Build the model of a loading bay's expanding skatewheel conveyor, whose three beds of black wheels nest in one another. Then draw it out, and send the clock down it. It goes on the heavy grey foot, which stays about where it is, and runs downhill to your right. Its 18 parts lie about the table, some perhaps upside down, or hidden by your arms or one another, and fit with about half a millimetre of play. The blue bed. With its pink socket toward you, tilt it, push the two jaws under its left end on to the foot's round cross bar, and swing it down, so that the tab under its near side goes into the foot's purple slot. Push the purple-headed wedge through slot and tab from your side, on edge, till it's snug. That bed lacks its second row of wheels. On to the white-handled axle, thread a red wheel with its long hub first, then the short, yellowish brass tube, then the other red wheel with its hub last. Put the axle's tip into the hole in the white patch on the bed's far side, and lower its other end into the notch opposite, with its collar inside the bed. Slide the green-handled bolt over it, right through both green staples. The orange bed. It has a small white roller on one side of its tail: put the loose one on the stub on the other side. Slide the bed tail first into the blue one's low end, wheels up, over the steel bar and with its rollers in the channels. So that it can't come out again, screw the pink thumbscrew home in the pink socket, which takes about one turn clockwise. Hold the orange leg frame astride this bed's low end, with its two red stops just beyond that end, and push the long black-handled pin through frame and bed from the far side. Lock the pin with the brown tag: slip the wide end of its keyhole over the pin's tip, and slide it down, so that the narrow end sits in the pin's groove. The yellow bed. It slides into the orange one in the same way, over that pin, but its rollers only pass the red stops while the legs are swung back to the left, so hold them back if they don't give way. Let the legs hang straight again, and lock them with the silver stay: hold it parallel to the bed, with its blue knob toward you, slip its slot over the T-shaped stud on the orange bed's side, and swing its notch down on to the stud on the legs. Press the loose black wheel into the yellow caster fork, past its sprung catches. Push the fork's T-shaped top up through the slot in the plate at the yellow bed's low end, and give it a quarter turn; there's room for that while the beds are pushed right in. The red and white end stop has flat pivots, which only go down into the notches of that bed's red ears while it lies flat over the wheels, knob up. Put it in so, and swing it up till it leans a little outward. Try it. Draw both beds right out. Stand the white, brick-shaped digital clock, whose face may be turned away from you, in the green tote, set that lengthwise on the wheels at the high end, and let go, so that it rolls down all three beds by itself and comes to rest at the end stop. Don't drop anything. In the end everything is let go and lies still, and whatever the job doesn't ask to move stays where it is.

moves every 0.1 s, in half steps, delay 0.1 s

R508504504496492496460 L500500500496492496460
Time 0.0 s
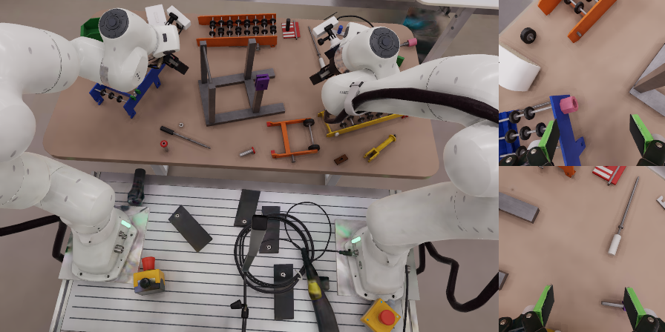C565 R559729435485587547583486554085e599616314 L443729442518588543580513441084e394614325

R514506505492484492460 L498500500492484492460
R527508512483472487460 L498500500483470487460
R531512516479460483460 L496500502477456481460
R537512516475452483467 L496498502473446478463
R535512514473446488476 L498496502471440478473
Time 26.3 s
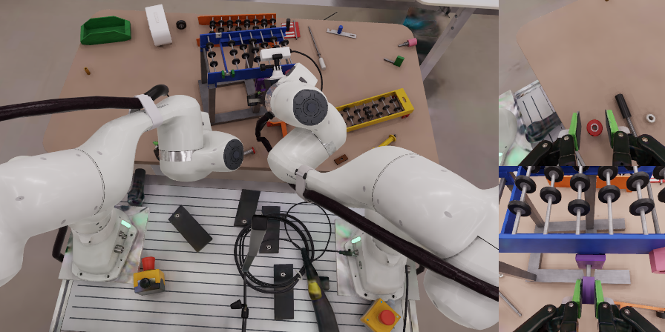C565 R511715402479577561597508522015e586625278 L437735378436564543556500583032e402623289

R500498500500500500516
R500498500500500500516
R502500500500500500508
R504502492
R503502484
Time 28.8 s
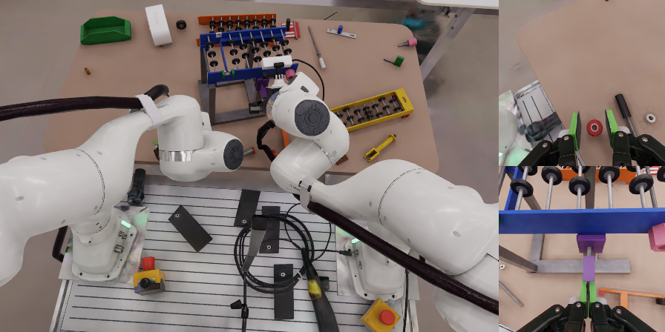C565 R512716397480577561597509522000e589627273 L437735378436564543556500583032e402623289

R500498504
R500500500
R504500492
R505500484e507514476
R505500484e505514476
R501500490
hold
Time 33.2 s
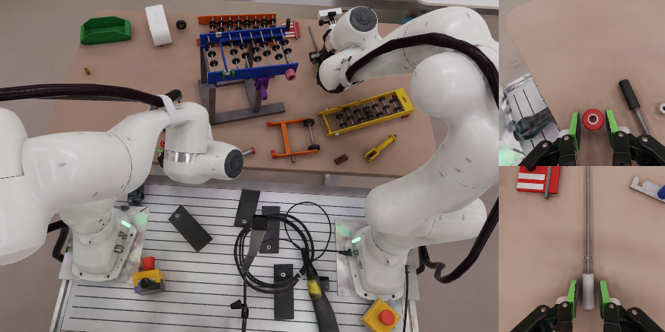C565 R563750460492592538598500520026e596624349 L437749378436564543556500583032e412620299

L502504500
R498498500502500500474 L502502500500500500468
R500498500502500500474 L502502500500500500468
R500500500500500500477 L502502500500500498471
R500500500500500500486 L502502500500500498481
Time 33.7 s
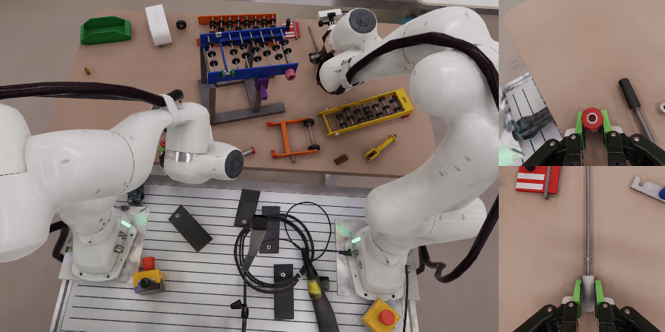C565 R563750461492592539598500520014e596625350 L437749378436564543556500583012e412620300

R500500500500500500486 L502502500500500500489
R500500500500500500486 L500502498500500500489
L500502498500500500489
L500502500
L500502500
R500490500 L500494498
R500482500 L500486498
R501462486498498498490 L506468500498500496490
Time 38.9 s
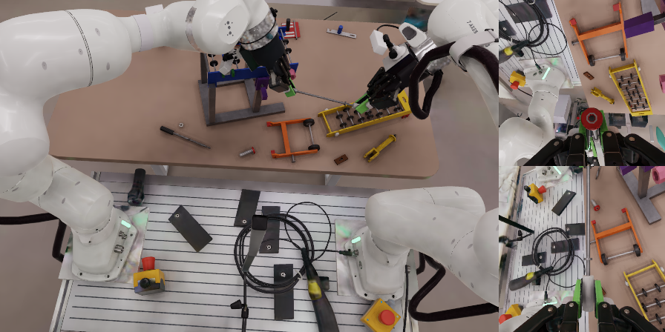C565 R570697381439577478509534594014e607624279 L528691388547586479512517598012e405615327

L514502499
L514502499
L516504499
L514502499
L514502499
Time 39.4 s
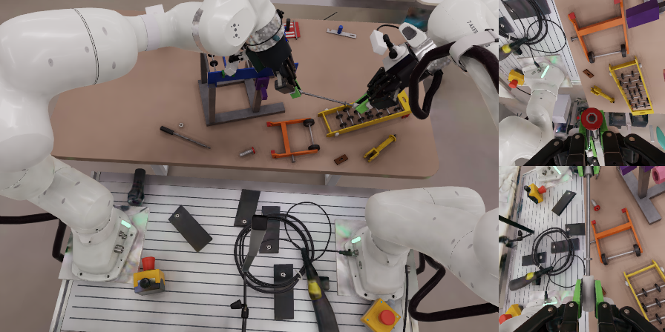C565 R570697381439577478509534594014e607624279 L531691388547586479512517598012e407615329

L514502497
L514504497
L514504499
L514502499
L514502499
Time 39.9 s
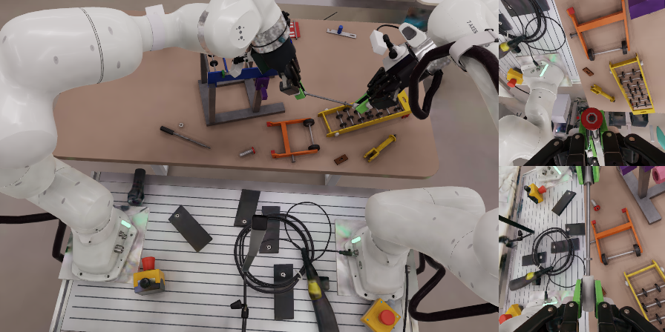C565 R570697381439577478509534594014e607624279 L534692387547586479512517598012e408615331

L514502499
L516502499
L516502497
L514504497
L510502499
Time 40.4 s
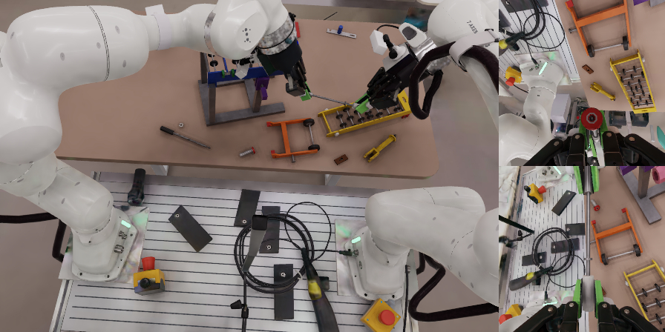C565 R570697381439577478509534594014e607624279 L537692387547586479512517598012e409616333

L508502500
L504502500
hold
hold
L502500500500502500518
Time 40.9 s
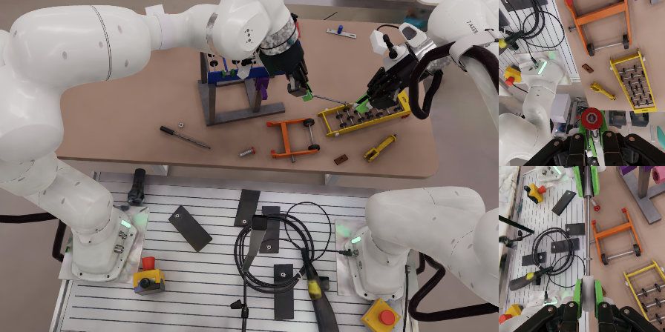C565 R570697381439577478509534594014e607624279 L538692387547586479512517598012e410616334

L502500500500502500518
L502500500500502500518
L500500500500500500510
L496494502
L492486502
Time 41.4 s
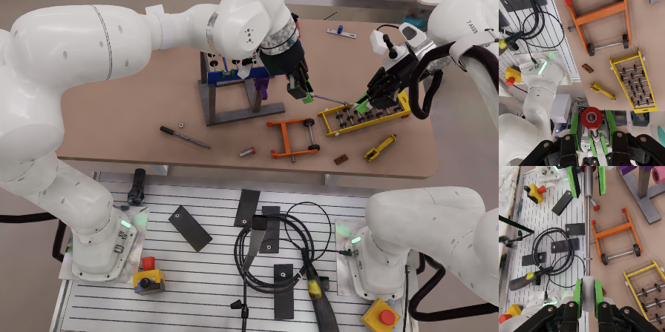C565 R570697381439577478509534594014e607624279 L538692387547586479513517598030e410616334

L475470511500502502500
L461460516500502506500
L432454530503502512500
L414456537505504516500
L388468544505504520500
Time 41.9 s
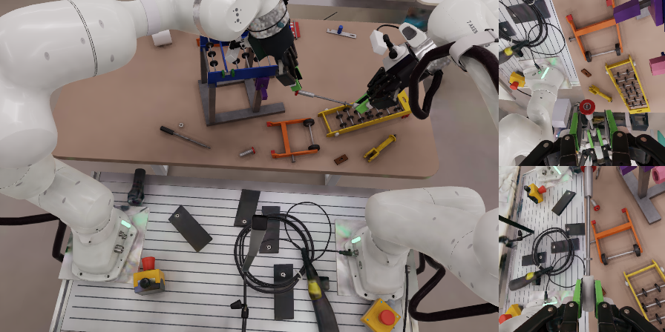C565 R570697381439577478509534594014e607624279 L528684392542589481513515598030e407615330

L380480545507504522500
L374498543507504520500
L374504541507504520500
L372516539507504518500
L376520539507504518500
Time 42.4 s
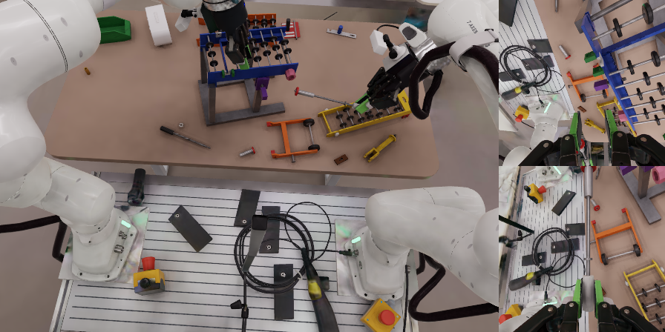C565 R570697381439577478509534594014e607624279 L495681404524596486513511598030e401614322

L376530535507504516500
L376534535507504516500
L378540535507502516500
L380542535507502518500
L382546537509504520500
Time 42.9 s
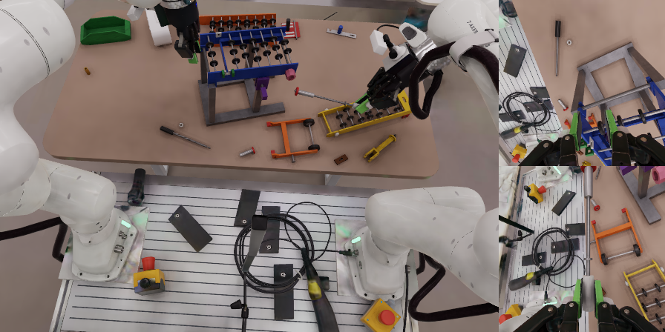C565 R570697381439577478509534594014e607624279 L462690414508599492514507599030e398614316

L382548539509504522500
L382552539507502522500e492500500
L384554539505502522500e492498508
L386558539505502522500
L390558538505502522500
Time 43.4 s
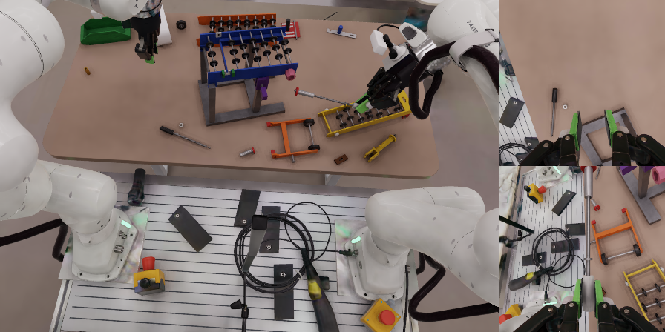C565 R570697381439577478509534594014e607624279 L431703425488599498515503599030e397614315

L388560540505502522500
L388560542505502522500
L388564542507502524500
L388564540507502526500
L388562540508500528500
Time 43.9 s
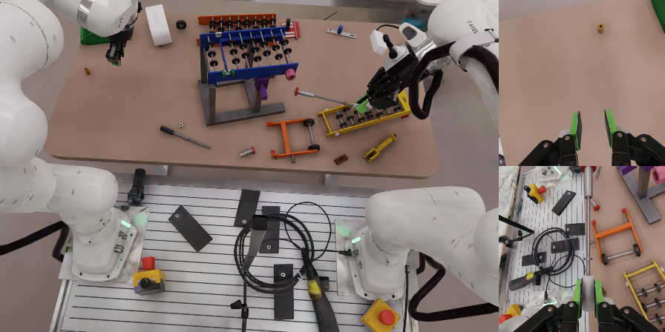C565 R570697381439577478509534594014e607624279 L398720436464593505516501599030e398614325

L388558542506500530500
L392552542506500530500
L398548540506500530500
L416536535505500524500
L431528528505500520500
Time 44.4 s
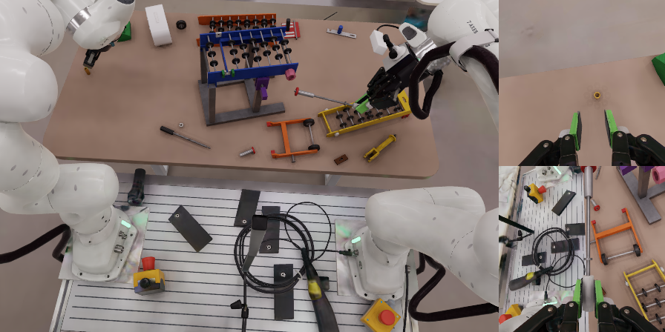C565 R570697381439577478509534594014e607624279 L373733445443582508515501599030e397615339

L457514518503502512500
L474506509502500508500
L492502504
L496500500
hold
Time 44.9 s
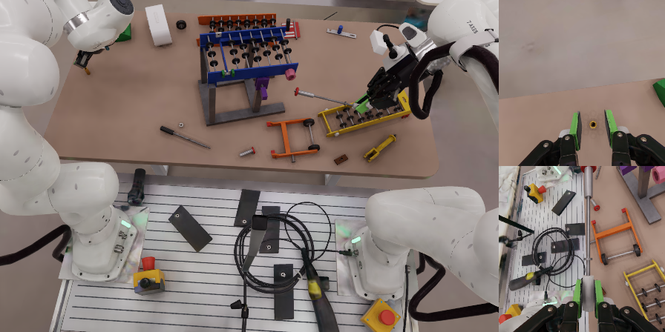C565 R570697381439577478509534594014e607624279 L364736448437577510516500599030e396617346

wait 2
L500512500
L500524500
L500544500
L500554500
L498548500
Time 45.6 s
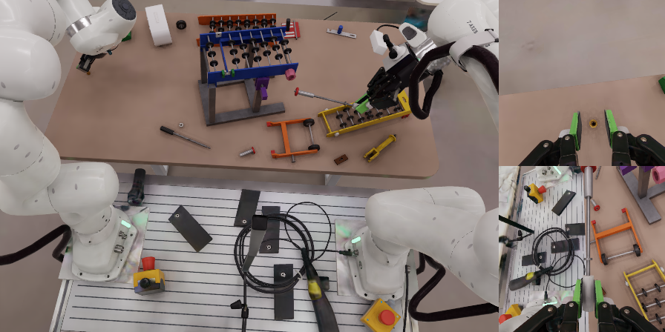C565 R570697381439577478509534594014e607624279 L365742448436577510515500599030e395618349

L498538502
L498522502
L498516502
L498508502
hold
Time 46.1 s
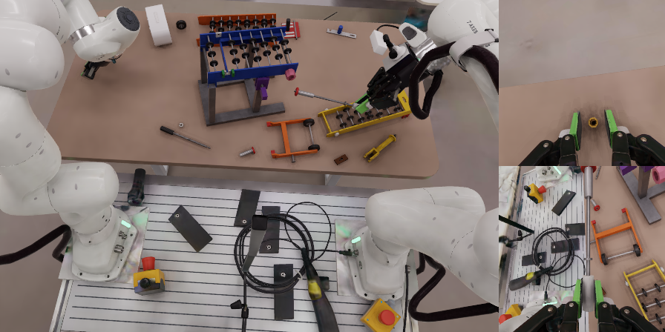C565 R570697381439577478509534594014e607624279 L365750448436576510515500599030e394620355

L500500500500502500470
L500500500500502500470
L500500500500500500473
L498500500500500500483
L498500500500500500489
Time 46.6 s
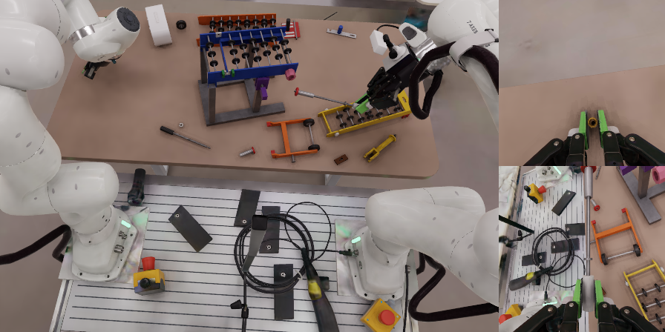C565 R570697381439577478509534594014e607624279 L365750448436576510516500599012e395619354

L498500498500500500489
L500502498500500500489
L500500500
L500500500
hold
L500492500
L500484500
L512466493498500498490
L523456485498500494490
L554448469495500490490
L574448456495500486490
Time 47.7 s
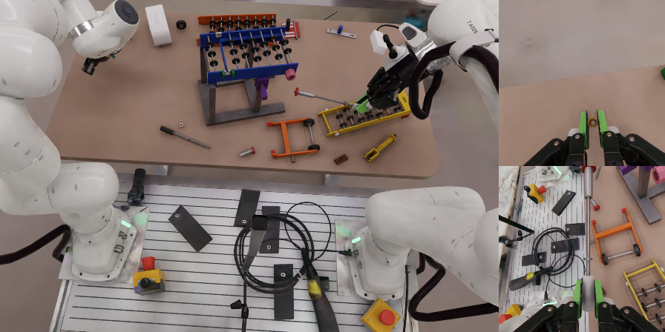C565 R570697381439577478509534594014e607624279 L368743447439578510516500599012e396617348

L597450440493500482490
L604448434493500478490
L606450428493500476490
L604448428495500476490
L604450426495498476490
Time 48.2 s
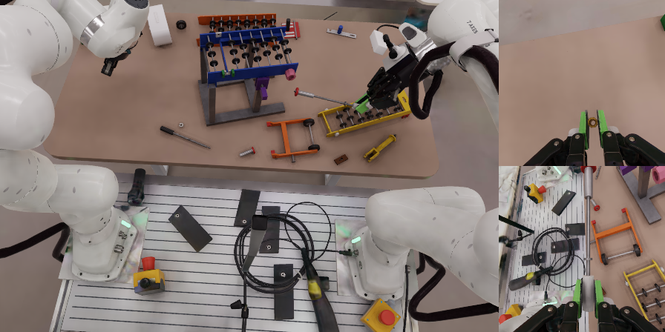C565 R570697381439577478509534594014e607624279 L394729432454588507516501599012e399614326

L604450428493498474490
L606452430492498472490
L606454432494498472490
L608454432494498470490
L610454432492498470490
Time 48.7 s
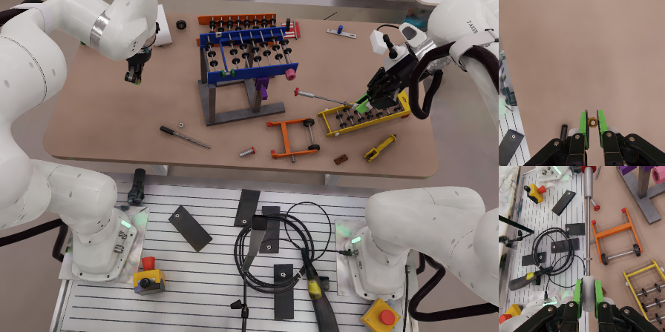C565 R570697381439577478509534594014e607624279 L423716414477597502515501599012e395616307

L611454438492498468490
L613454441492498468490
L615456445492496466490
L617458447492496466490
L620460455492496466490
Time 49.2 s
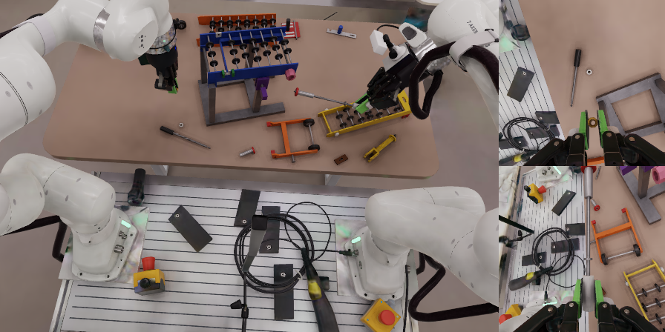C565 R570697381439577478509534594014e607624279 L453704399506600496513504599012e389618300

L624462459492496464490
L628464467490498463490
L629466475488498463490
L631468486486498465490
L632470490486498465490
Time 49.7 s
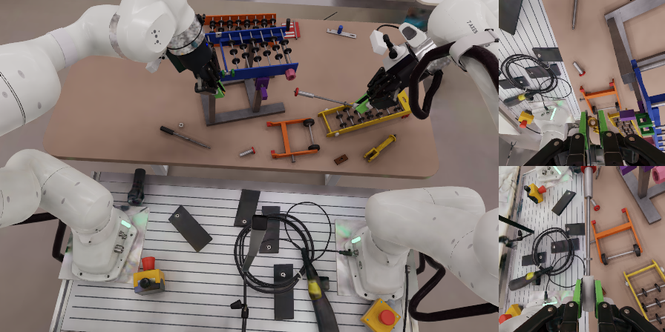C565 R570697381439577478509534594014e607624279 L486694389538591487512509599012e388617304

L624476499488498469490
L614480503488498471490
L593486507491500478490
L574494506493500484490
L554498501496500492490
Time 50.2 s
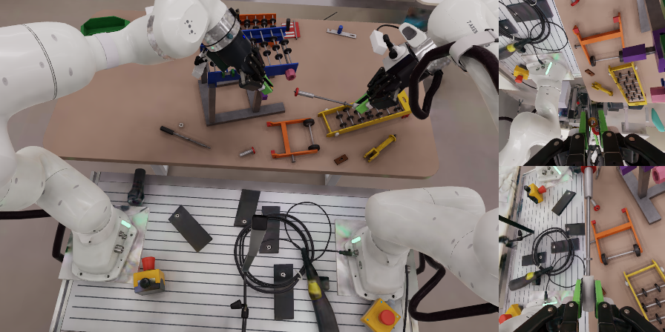C565 R570697381439577478509534594014e607624279 L516689390560577479513517598012e395614319

L544500497
L528502498
L518502499
L506500498
hold
